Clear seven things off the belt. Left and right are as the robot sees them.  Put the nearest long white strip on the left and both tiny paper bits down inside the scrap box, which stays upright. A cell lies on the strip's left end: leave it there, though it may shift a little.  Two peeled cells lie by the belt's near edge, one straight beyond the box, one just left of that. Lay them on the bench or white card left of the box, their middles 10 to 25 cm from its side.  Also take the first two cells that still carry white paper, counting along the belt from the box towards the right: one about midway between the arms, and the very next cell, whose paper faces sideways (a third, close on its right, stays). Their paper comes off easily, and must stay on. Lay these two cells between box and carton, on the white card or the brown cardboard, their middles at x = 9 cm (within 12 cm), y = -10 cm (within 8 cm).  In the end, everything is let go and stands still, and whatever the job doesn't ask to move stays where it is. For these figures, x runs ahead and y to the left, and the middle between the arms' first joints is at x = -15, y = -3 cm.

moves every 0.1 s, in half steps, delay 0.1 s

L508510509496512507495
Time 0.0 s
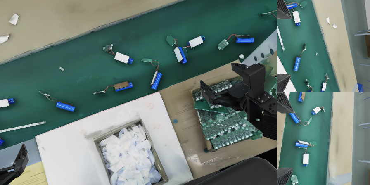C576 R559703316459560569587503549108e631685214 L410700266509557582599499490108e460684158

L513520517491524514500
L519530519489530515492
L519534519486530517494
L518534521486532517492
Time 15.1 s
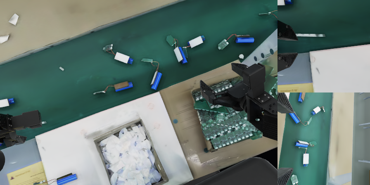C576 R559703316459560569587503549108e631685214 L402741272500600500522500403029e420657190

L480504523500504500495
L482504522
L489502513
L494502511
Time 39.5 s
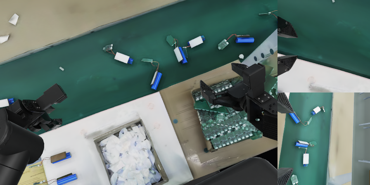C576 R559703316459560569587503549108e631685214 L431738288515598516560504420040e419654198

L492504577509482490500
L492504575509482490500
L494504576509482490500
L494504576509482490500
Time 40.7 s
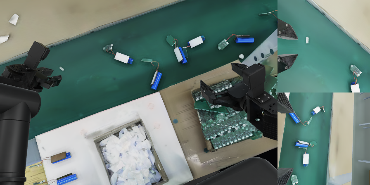C576 R559703316459560569587503549108e631685214 L427742325523590536583502444034e433664223

L500498519503498497500
L500498519501496498500
L502498520501496498500
L500498519503496499500
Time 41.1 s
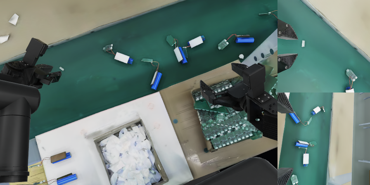C576 R559703316459560569587503549108e631685214 L427743329524589538584501446033e435664226

L498498512
L501496511
L500496513503498499500
L502498513
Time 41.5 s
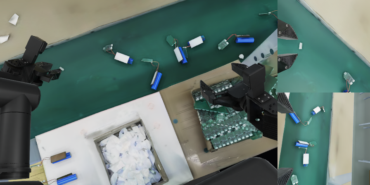C576 R559703316459560569587503549108e631685214 L427743331523589539585501448033e436664228

L502498513501498496500
L501498511
L501496504
L503496503
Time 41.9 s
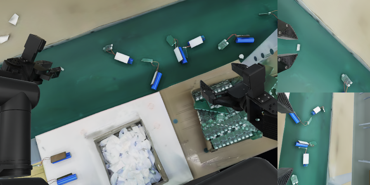C576 R559703316459560569587503549108e631685214 L426743332524588540586500449033e437663230

L503496503
L501498503
L501498503
L501498503
hold
Le505508497
Le505508497
L503502499
hold
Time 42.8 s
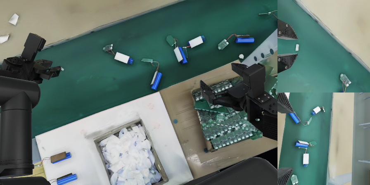C576 R559703316459560569587503549108e631685214 L427742333525588540586500448033e438664230

hold
hold
hold
hold
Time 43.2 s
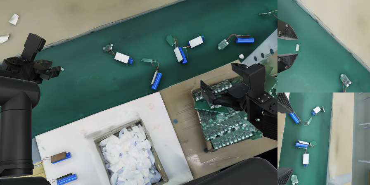C576 R559703316459560569587503549108e631685214 L426742333524588540586500449033e438664230

hold
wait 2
L509520505494498504500
L511538510489494509500
L513530511490496505500
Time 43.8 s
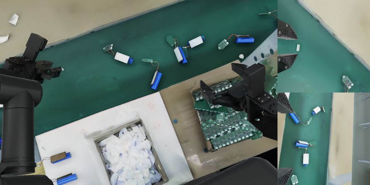C576 R559703316459560569587503549108e631685214 L427745333522590538587500450033e439664232

L503522509
L499522508
L502522507
L500514506
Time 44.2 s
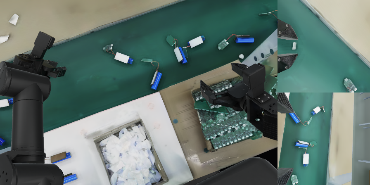C576 R559703316459560569587503549108e631685214 L429751335520591535587500451033e444663238

L498510506
L498510506
L500510506
L499508504
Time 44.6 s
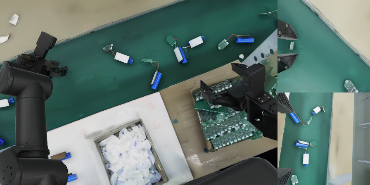C576 R559703316459560569587503549108e631685214 L430753336521591535587500451033e447663241

L499508504
L497508503
L499506504
L497502503499500502494
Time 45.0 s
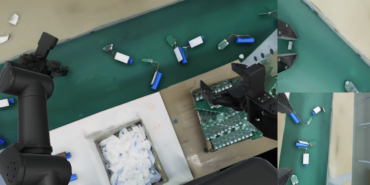C576 R559703316459560569587503549108e631685214 L430755337521591535587499451033e449662243

L497500501499500502494
L498500499500500500488
L498500499500500500488
L498500499500500500488
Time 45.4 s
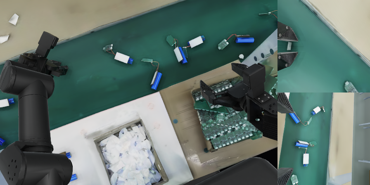C576 R559703316459560569587503549108e631685214 L430755337520591535587500451024e449662244

L498502499500498500488
L498502499500498500490
L499502497500500500490
L499502497500500500494
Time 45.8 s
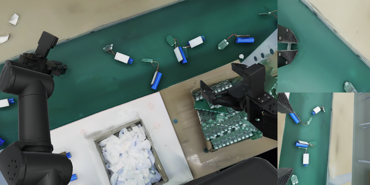C576 R559703316459560569587503549108e631685214 L430755337520591536587500451017e449662244

L499502497500500500494
L499502497500500500494
L499502497500500500504
hold
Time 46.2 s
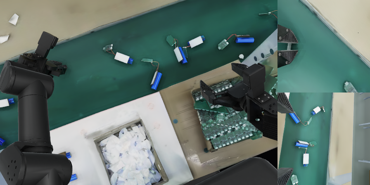C576 R559703316459560569587503549108e631685214 L430755337520591536587500451017e449662243

hold
L497482491
L493464483
L503446478
L515438473
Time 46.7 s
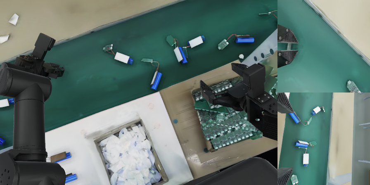C576 R559703316459560569587503549108e631685214 L428751333519592535588500452017e444664237

L527446463503506499500
L535452459504510499500
L542462455504512499500
L545466454503512497500
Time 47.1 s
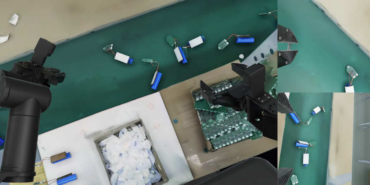C576 R559703316459560569587503549108e631685214 L433742324521591535586500449017e435667224

L548470455503512497500
L548472455504510499500
L551476454504510499500
L549476453503512497500
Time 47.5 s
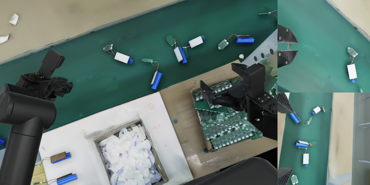C576 R559703316459560569587503549108e631685214 L442737314524591535582500443017e431668213

L547476454503512497500
L547476454503510499500e497508457
L549476453503510499500e498508460
L552476452503510497500
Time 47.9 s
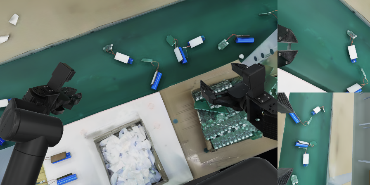C576 R559703316459560569587503549108e631685214 L451733304528590533578499437017e429669203

L547476452503510497500
L549476453503510499500
L549478453504510499500
L549478453505512497500
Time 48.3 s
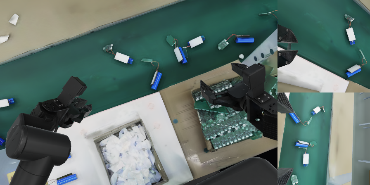C576 R559703316459560569587503549108e631685214 L461730293531589533573499432017e428669195

L548482450503512499500
L548482450503510499500
L550484449503510497500
L550486451503510499500
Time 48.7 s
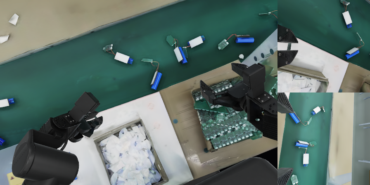C576 R559703316459560569587503549108e631685214 L470727283534588532568500427017e428668188

L550490449503510499500
L550490449503512497500
L549494447503512497500
L550496449503510499500
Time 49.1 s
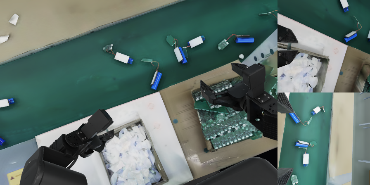C576 R559703316459560569587503549108e631685214 L480725272538588530563500422017e428667180

L550504449503510499500
L545508454503510499500
L531506468501506498500
L523512480501504498500
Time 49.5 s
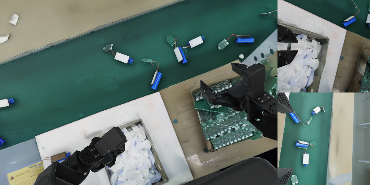C576 R559703316459560569587503549108e631685214 L488727262540587529558500419017e429666174

L520516485
L518518483501504498500
L511510491
L503512497
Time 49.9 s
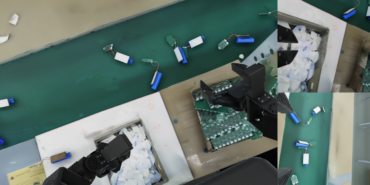C576 R559703316459560569587503549108e631685214 L492730258541587528556500417017e430666171

L502512501
L502512501
L502510501
L501506503
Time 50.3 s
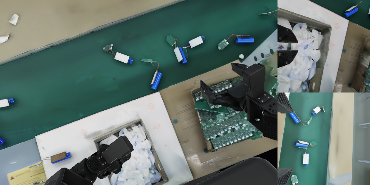C576 R559703316459560569587503549108e631685214 L492733258541587528556500417017e430666170

L501506503
L501506504
L503508505
L503506505
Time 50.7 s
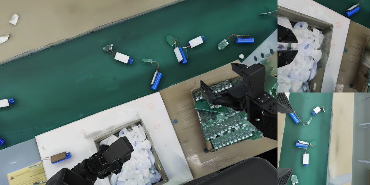C576 R559703316459560569587503549108e631685214 L492735257541587528556500417017e430666170

L502500507
L500498506
L502496507
L500496506
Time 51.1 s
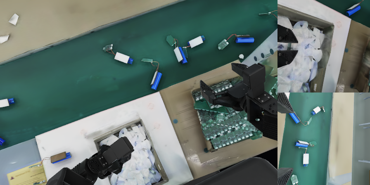C576 R559703316459560569587503549108e631685214 L492736257541587528556500417017e431667169

L500496506
L500496506
L501496504
L501498504
hold
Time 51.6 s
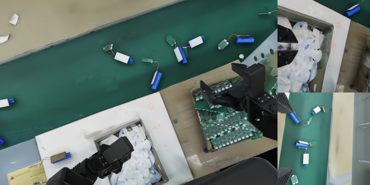C576 R559703316459560569587503549108e631685214 L492736258541587528556500417017e431667170

hold
hold
hold
L501500498500500500516
L500500500500500500516
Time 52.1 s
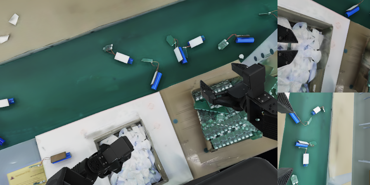C576 R559703316459560569587503549108e631685214 L493736258541587528556500417019e431667170

L500500500500500500512
L500500500500500500505
hold
hold
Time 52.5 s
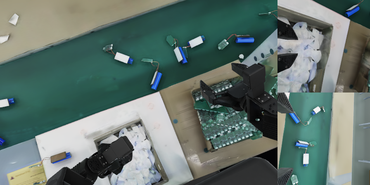C576 R559703316459560569587503549108e631685214 L493736258541587528556500417032e431667170

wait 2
L500480500
L500460500
L491430503
L479412501
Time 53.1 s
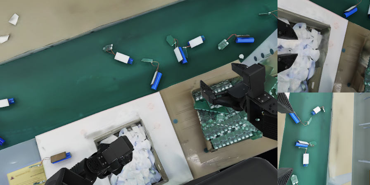C576 R559703316459560569587503549108e631685214 L492730257542587527556499417033e430666170

L453406502
L437410498
L423418496
L420424495
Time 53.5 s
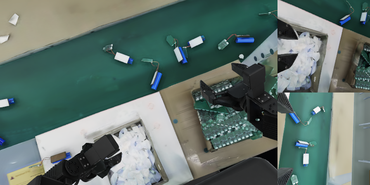C576 R559703316459560569587503549108e631685214 L483712257542586527556499417033e426659167

L416428494
L414430493
L423440496
L435450498
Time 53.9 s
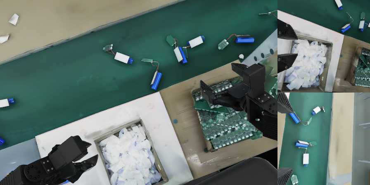C576 R559703316459560569587503549108e631685214 L468697255542586527555499417033e426652160

L456466498
L471478499
L486490498
L494496500
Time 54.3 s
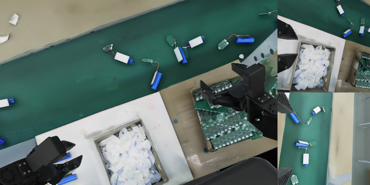C576 R559703316459560569587503549108e631685215 L460691254541587528556500417033e426651157

hold
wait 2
R483510507497494497500
R466522514494490492500
R452526524493486489490
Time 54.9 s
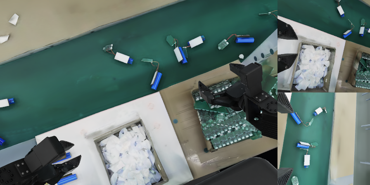C576 R557705317459562567586502551108e630686219 L459691254541587528556500417033e426651157

R441528527491482489490e487510611
R438526530491482489486e491500617
R445532533492480487490
R439532531492480487489
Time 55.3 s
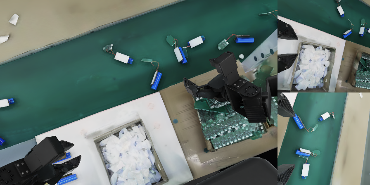C576 R546712321457570557579499561096e626688239 L459691254541587528556500417033e426651157

R440530529492482487492
R436528528491482489489e471480596
R438530528491482489492e481468597
R446534531492482485489
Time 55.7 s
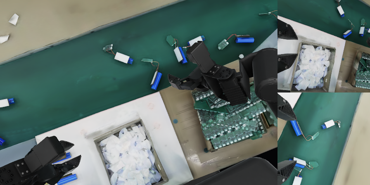C576 R533720327458579544569497572083e617686259 L459691254541587528556500417033e426651157

R441530527492480487492
R439530526489480488489e461456586
R443530528490482486492e463446589
R447532533492482485489
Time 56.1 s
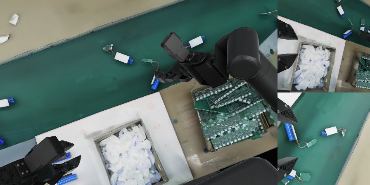C576 R522727330459585533560498580073e610679273 L459691254541587528556500417033e426651157

R444530530492482485492
R443530528492482487489
R446526524494482487492e442434561
R468514521497488491495e462446544
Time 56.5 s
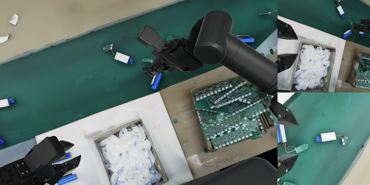C576 R511735335464591521549499587061e599669286 L459690254541587528556500417033e426651157

R476510522499492491493
R475516517496492492494
R469514511496490494500
R484506511499496496500
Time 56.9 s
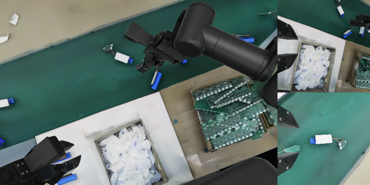C576 R505738338467593516542500591054e591661293 L459690254541587528556500417033e426651157

R489504509499496496500e482472515
R487508506e482468515
R490504511501496496500
R491504508499496496500
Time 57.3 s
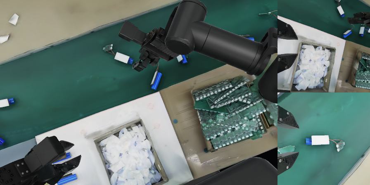C576 R502740339469594514540500592053e586656295 L459690254541587528556500417033e426651157

R492502506
R492502506500498500495
R490504505498496499495
R490506505
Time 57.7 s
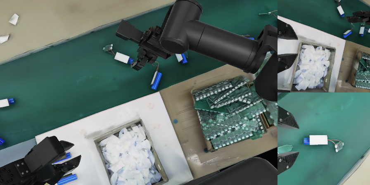C576 R501741340470595512538500593051e583654296 L459690254541587528556500417033e426651157

R492502506501498498500
Re492486504
Re496488505
R503498505
